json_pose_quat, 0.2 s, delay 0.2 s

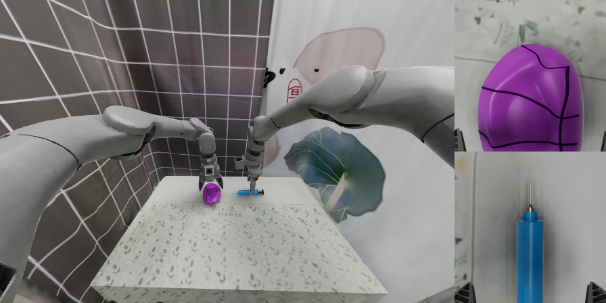R 609 -105 71, 9 0 -100, 100 3 9, 94. L 608 122 57, 8 1 -100, -14 99 0, 118. Base. Camera 45 23 614, 88 1 -48, 1 -100 -1
{"right": {"position": [0.609, -0.105, 0.071], "rotation": [0.033, 0.698, 0.715, 0.029], "gripper": 0.094}, "left": {"position": [0.608, 0.122, 0.057], "rotation": [0.041, -0.071, 0.997, 0.004], "gripper": 0.118}, "base": [0.000, 0.000, 0.000]}

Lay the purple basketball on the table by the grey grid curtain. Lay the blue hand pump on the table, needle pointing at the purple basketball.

{"right": {"position": [0.580, -0.130, 0.130], "rotation": [0.028, 0.701, 0.712, 0.029], "gripper": 0.120}, "left": {"position": [0.608, 0.127, 0.120], "gripper": 0.120}}
